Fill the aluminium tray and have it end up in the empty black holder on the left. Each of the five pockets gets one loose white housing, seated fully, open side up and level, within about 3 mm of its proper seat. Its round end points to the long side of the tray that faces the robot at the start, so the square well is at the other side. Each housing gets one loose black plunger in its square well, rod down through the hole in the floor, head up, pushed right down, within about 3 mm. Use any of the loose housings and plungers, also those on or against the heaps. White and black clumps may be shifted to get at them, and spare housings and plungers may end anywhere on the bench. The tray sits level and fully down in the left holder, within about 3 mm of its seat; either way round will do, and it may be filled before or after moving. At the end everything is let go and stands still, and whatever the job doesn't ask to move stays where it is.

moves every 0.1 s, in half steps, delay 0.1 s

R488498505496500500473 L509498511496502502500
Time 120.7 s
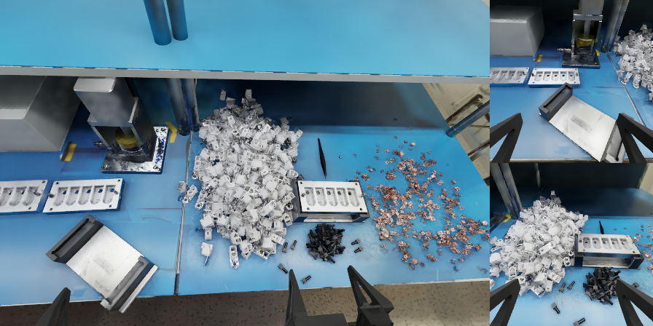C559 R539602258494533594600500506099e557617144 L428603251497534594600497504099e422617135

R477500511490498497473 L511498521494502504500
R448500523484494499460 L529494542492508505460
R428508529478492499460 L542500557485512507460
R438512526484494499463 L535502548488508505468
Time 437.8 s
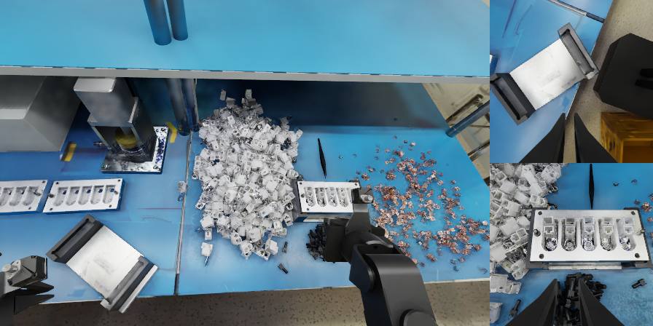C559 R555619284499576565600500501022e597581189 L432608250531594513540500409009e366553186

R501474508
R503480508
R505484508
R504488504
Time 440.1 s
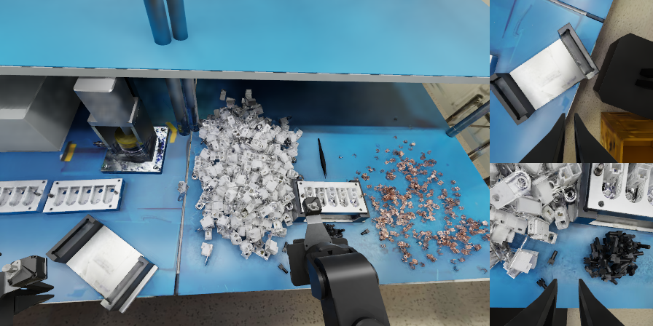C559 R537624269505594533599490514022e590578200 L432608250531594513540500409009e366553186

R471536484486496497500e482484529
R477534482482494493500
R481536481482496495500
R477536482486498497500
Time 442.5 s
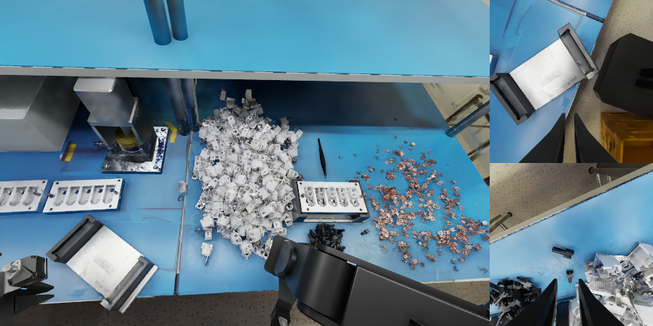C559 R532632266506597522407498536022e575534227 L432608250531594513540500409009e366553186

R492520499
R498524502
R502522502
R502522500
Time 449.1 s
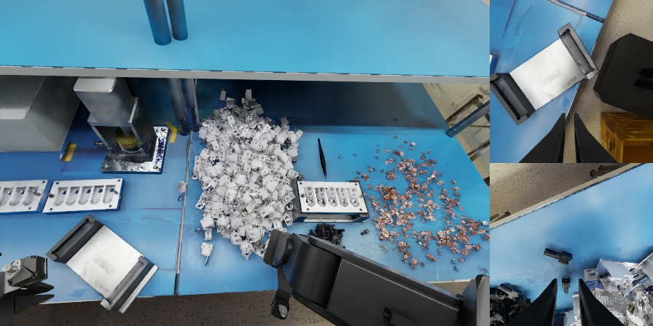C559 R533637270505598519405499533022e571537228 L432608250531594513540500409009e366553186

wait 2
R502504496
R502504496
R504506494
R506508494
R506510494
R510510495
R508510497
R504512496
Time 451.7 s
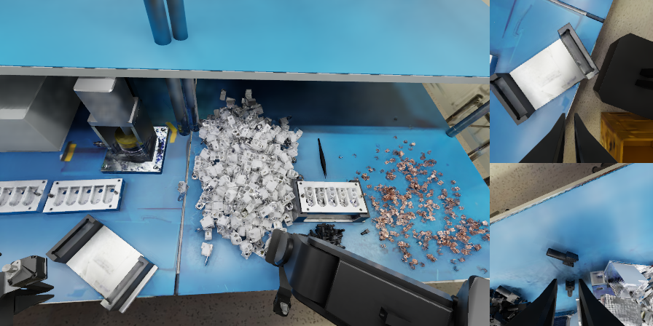C559 R534638271506598521405500532022e571539228 L432608250531594513540500409009e366553186

R498502500500500502485
R498502498500500502494
hold
hold
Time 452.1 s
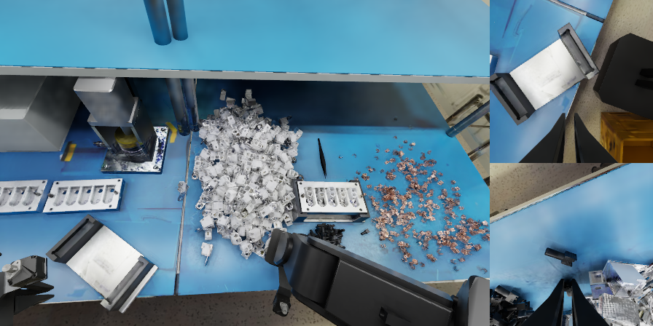C559 R534638271506598521405499532008e571539228 L432608250531594513540500409009e366553186

hold
R502496498
R502490498
R500472500
R498456500
R490450503
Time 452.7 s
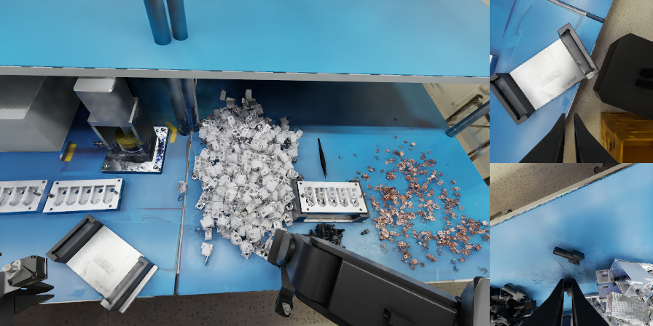C559 R535637271508598520406501533008e572538228 L432608250531594513540500409009e366553186

R488456503
R488476497501524508500
R492486495503550512500
R490498499505574520500
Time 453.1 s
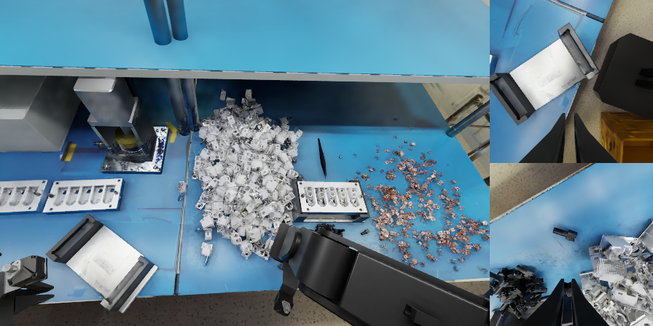C559 R534630271508597521410497544007e575538226 L432608250531594513540500409009e366553186

R500506500505594522500
R505504508506602524500
R509502509506604524500
R516502507507602522500
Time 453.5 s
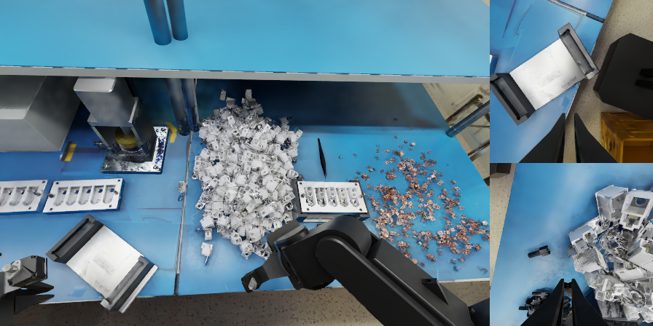C559 R533630271507597522469482593007e583559217 L432608250531594513540500409009e366553186

R512502501505598522500
R502500494505594522500
R487494491509590523500
R479492491508588525500
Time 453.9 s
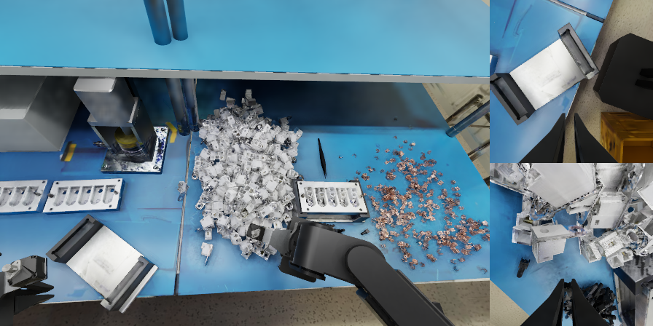C559 R537631272510598520537478590007e587570209 L432608250531594513540500409009e366553186

R471492490508588527500
R464492494509570523500
R454490495509550519500
R464486502509526515500e490504505
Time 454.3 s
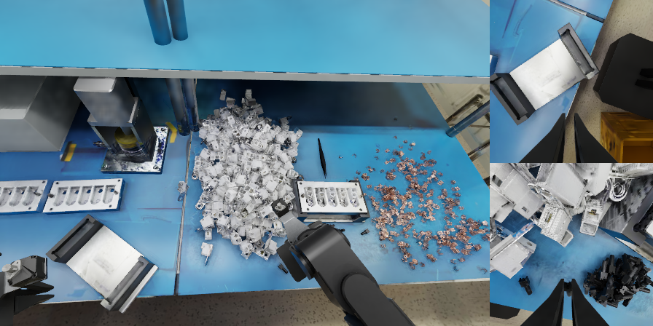C559 R539632271510598519588483543007e586580202 L432608250531594513540500409009e366553186

R473482508511504509500e505484510
R487472515520498503500
R506462526530504504500
R508462527532504506500
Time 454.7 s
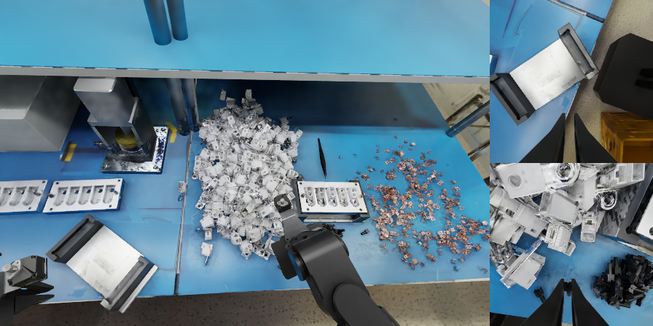C559 R537628275506595532592482536007e586580201 L432608250531594513540500409009e366553186

R504466524531504510500e521496485
R506466524531506510500e521496485
R508466525532504508500
R503472522531504510500
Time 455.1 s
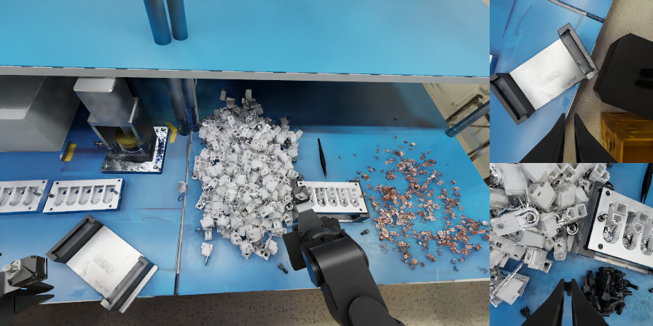C559 R540622282503585553595480526007e589581198 L432608250531594513540500409009e366553186

R505472522531506512500
R510466527531506512500
R510466527531504512500
R512468529531504512500
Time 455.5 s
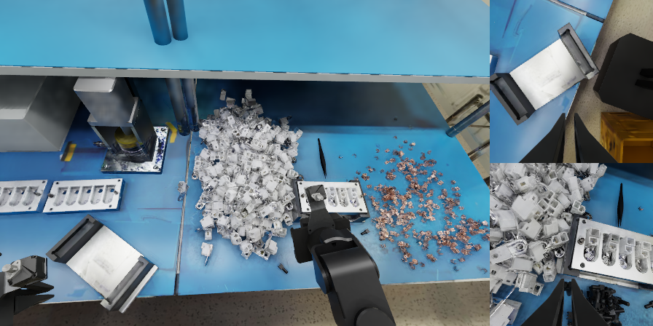C559 R542618287500572569597483518007e591583195 L432608250531594513540500409009e366553186

R512470527531504512500
R512472529531506512500
R512478529529506514500
R512484531527504514500
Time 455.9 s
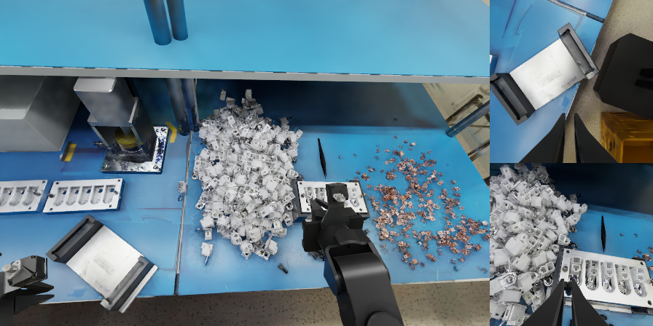C559 R546610294498549587599487510007e591586191 L432608250531594513540500409009e366553186

R512492531525504516500
R506496532525504518500
R504500532523504518500
R501506520511502511500
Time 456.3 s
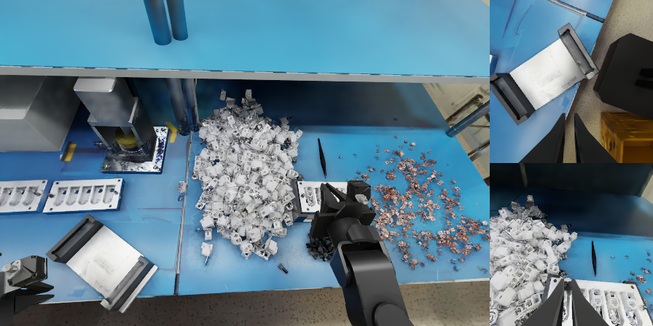C559 R550606301496529596600495506007e590588189 L432608250531594513540500409009e366553186

R501514518505502508500
R499510520507500509500e478514503
R499514520505502508500
R497510516506502506500
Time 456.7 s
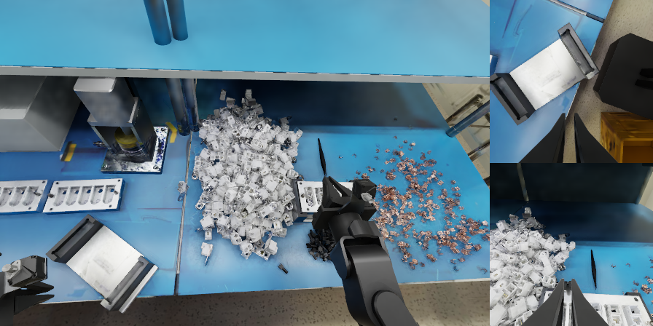C559 R552606304496523597600499505007e588590189 L432608250531594513540500409009e366553186

R491516509
R489516507
R483516509
R482510507
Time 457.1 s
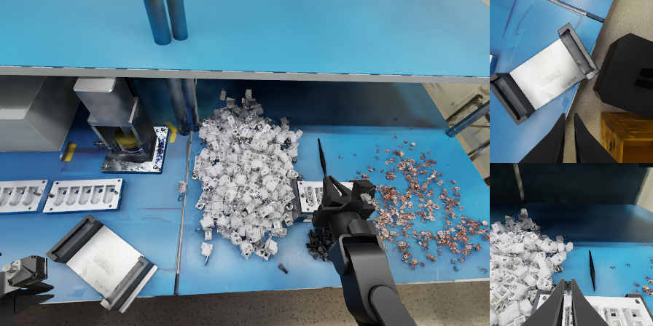C559 R553609305496522597600498504007e587591189 L432608250531594513540500409009e366553186

R482508505
R482506503
R482504505
R480502503
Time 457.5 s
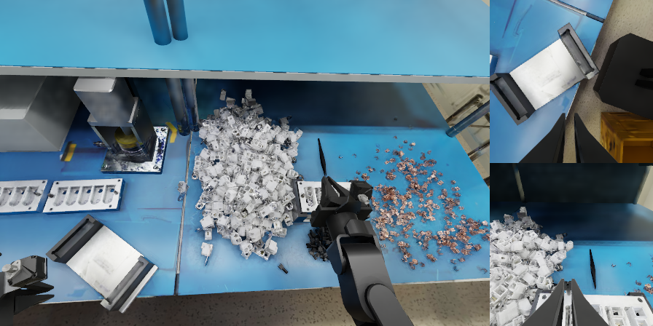C559 R553610306496522597600499504007e586591189 L432608250531594513540500409009e366553186

R482500503
R482500503
R480500503
R486500503
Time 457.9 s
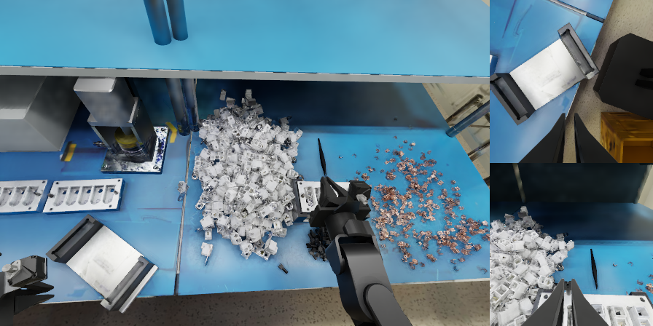C559 R551611306496522597600500505007e585592189 L432608250531594513540500409009e366553186

R492500501
hold
hold
hold
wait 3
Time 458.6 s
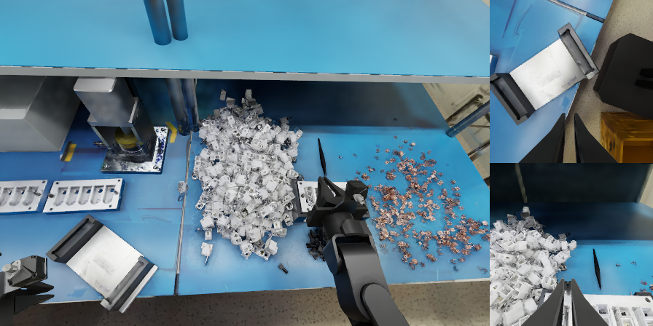C559 R551611306495522597600500505007e585592190 L432608250531594513540500409009e366553186

hold
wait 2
R498500500498500502500
R498502500496500504500
R498502500494500504500
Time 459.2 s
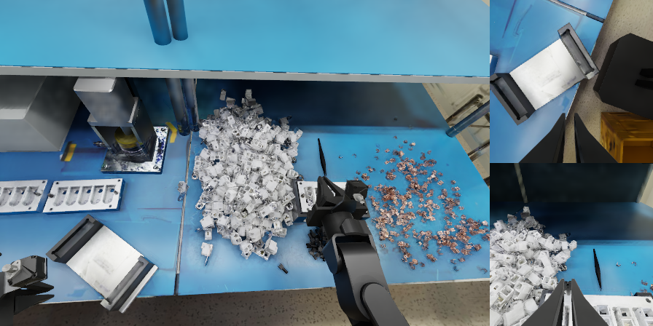C559 R551611306495523597600501505007e585592190 L432608250531594513540500409009e366553186

R498502500492500503500
R498502500492498505500
R498500500494498506500
R500500500492500503500
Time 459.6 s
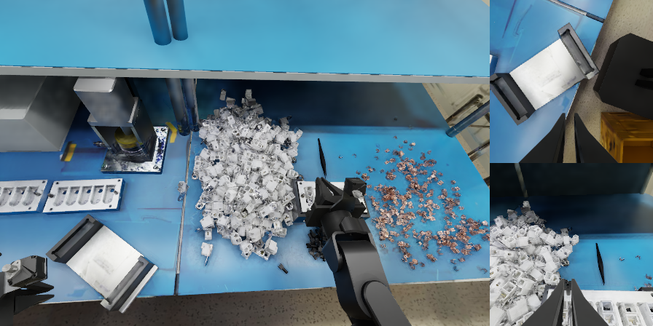C559 R550613306494529596600503505007e584591190 L432608250531594513540500409009e366553186

R498506498494500504500
R494506498
R496508496
R496514496
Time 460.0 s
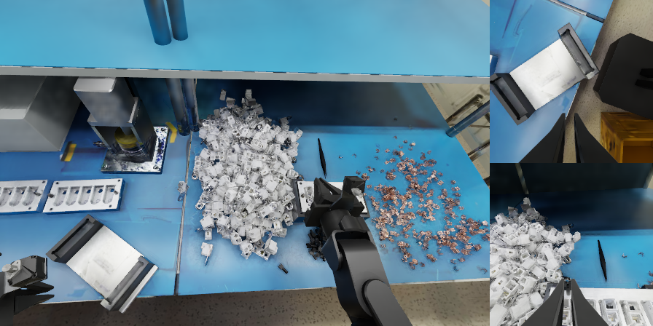C559 R549613306493530595600505506007e584591191 L432608250531594513540500409009e366553186

R496518494
R496522494
R496522494
R499524492
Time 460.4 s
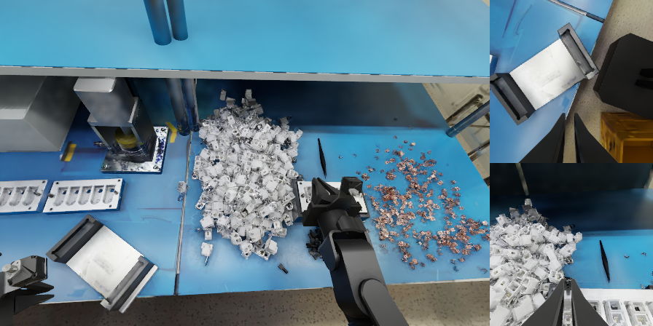C559 R548613306493530595600505505007e583592191 L432608250531594513540500409009e366553186

R499526492
R499524490
R499526490494500500500
R499522490
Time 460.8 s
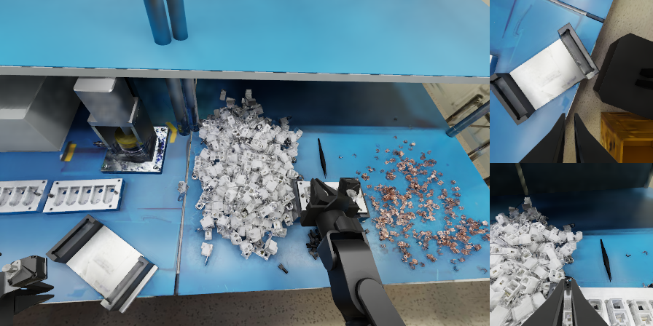C559 R548615306494530595600506505007e583592191 L432608250531594513540500409009e366553186

R499518492496500500506
R499518492
R499518492
R499518490
R499514492
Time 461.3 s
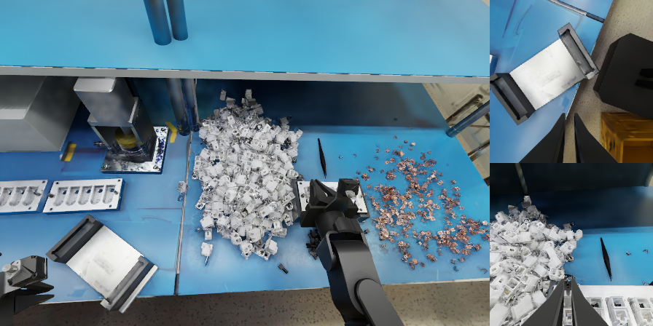C559 R548616306494530595600506505007e583592191 L432608250531594513540500409009e366553186

R498508496
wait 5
R500502498
hold
R500506498
R500506500
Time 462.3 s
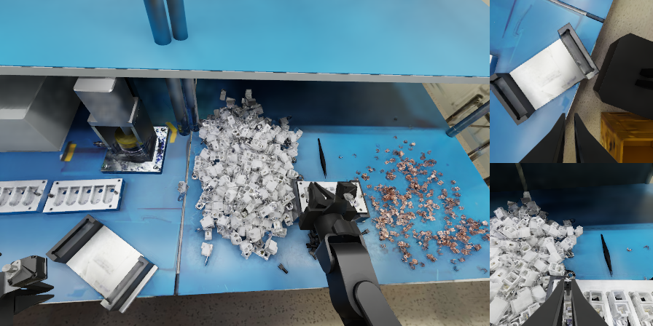C559 R548617305494531595600506505007e583593190 L432608250531594513540500409009e366553186

R500506500
R500506500
R498506500
R498506500
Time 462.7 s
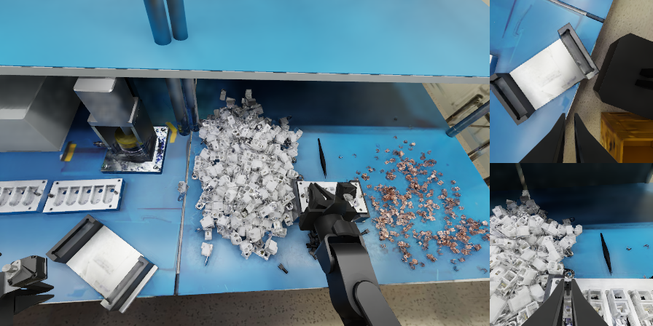C559 R548618305494531595600505505007e582593190 L432608250531594513540500409009e366553186

R498506498
R498506498
R498506500
R498504500
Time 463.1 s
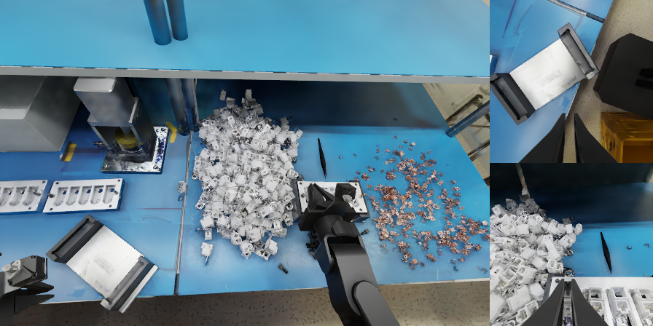C559 R548619305494531595600505505007e582593190 L432608250531594513540500409009e366553186

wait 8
R500502500
hold
R500504500
R500506500
R500506500
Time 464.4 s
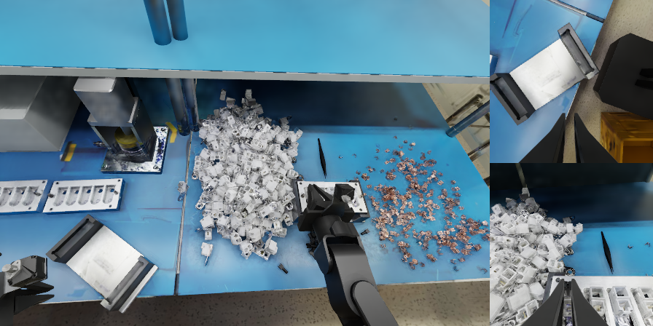C559 R548620305494531595600506505007e582593190 L432608250531594513540500409009e366553186

hold
hold
hold
hold
R500500500500500500514
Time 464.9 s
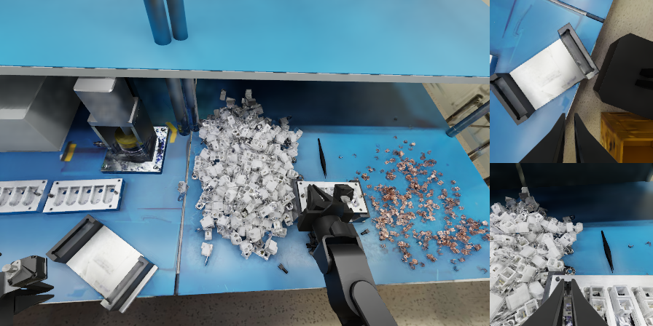C559 R548620305494531595600505505007e582593190 L432608250531594513540500409009e366553186

R500500500500500500510
R500500500500500500506
hold
hold
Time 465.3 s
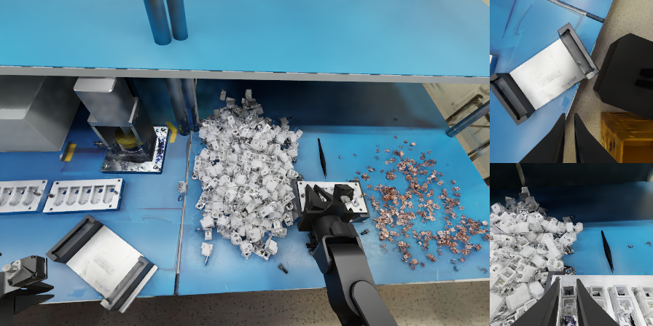C559 R548620305494532595600505505017e582593190 L432608250531594513540500409009e366553186

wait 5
R502498502494500498500
R504494504490502497500
R501488508484502495500
R502488506476502492500
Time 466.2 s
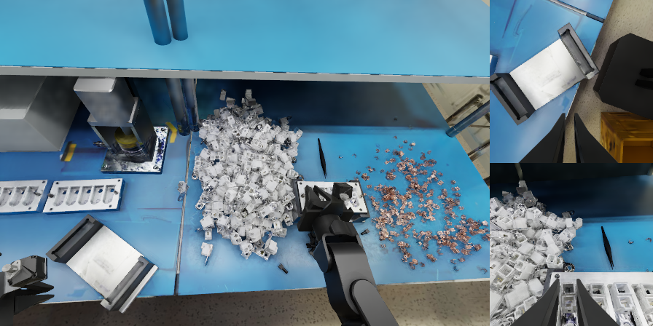C559 R548621305495540592600505503017e582592192 L432608250531594513540500409009e366553186

R499488508475500490500
R501486508474500492500
R499486510472498494505
R501484512474498496505
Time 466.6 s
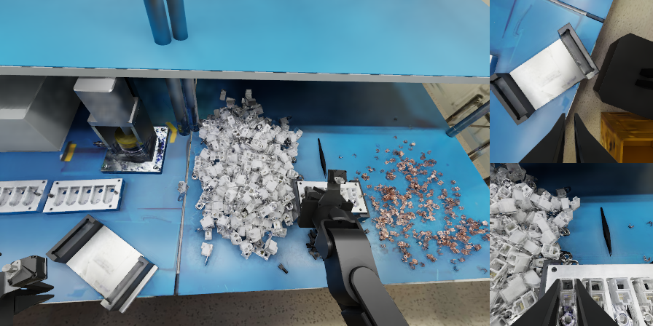C559 R548623304499560580600501501018e581588197 L432608250531594513540500409009e366553186

R501486512476498498500
R497488512478498501500
R499488512486498499500
R499488512492500499500
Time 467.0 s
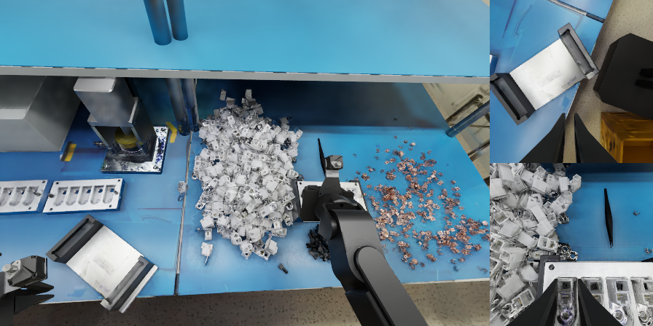C559 R549624305499573568600500502021e581584202 L432608250531594513540500409009e366553186

R497490508
R497488508
R496488506502500502489
R496488506502500502489
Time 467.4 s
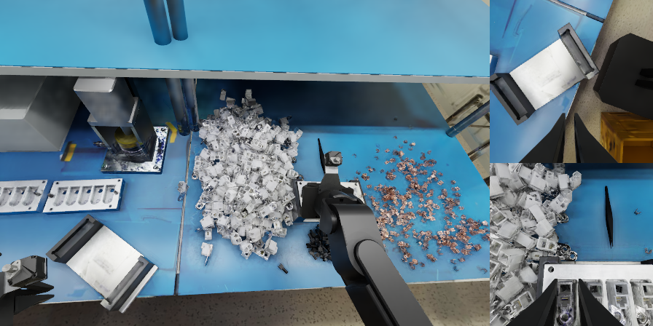C559 R549624305499574567600500501016e581583203 L432608250531594513540500409009e366553186

R496488506502498502495
R498488506
R500490506
R502492504
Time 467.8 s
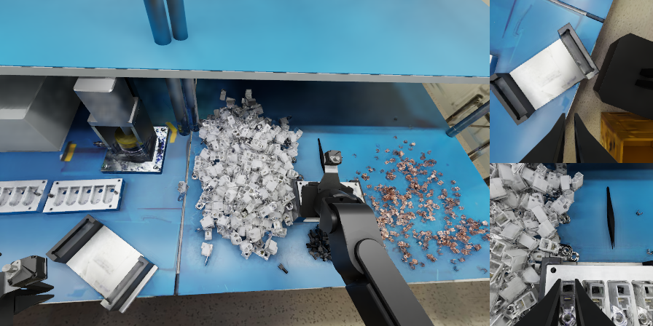C559 R548623305498574567600500502014e581582203 L432608250531594513540500409009e366553186

R502492502500500500506
R504492502
R504492500
R506494498498500500500
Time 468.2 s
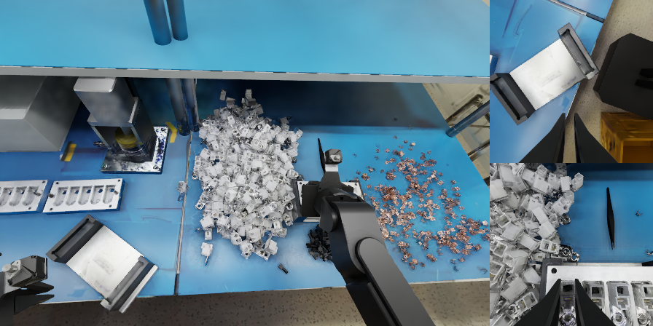C559 R548623306498575566600500502014e581582204 L432608250531594513540500409009e366553186

R506496496
R506496496498500498500
R505500492
R502498494498500498500
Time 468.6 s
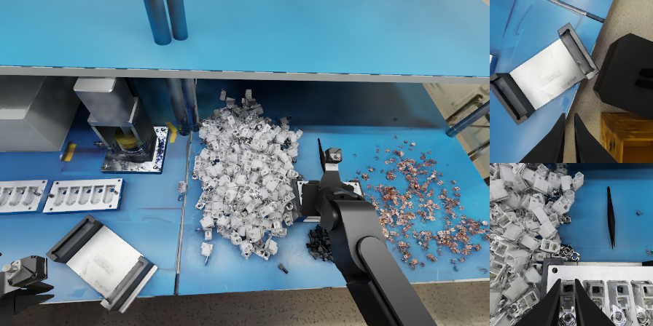C559 R548623305498576565600501502014e581582204 L432608250531594513540500409009e366553186

R500498494
R500496496
R500496496
R500496496
R500496496500498500514
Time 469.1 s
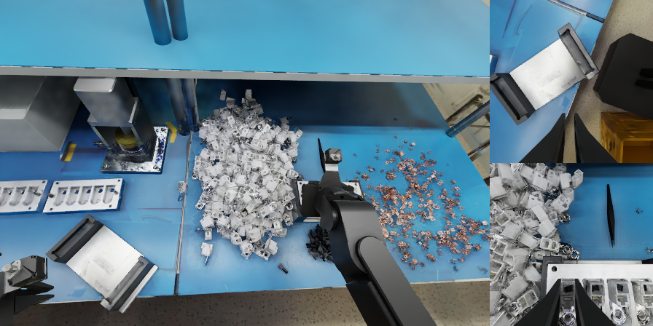C559 R548623305499576565600501501014e581582204 L432608250531594513540500409009e366553186

R500498496500498500509
R504500496
R508504497
R508502499
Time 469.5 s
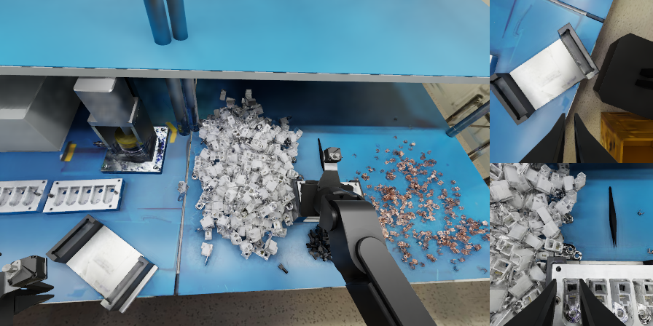C559 R547621305498576565600501502023e581582204 L432608250531594513540500409009e366553186

R506504498
R502500498
R502496498
R502486496
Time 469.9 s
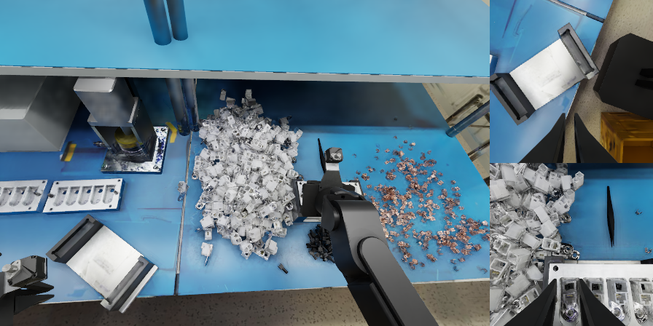C559 R548621305498576565600501502023e581581204 L432608250531594513540500409009e366553186

R501478492
R499476478
R501478462
R499486448
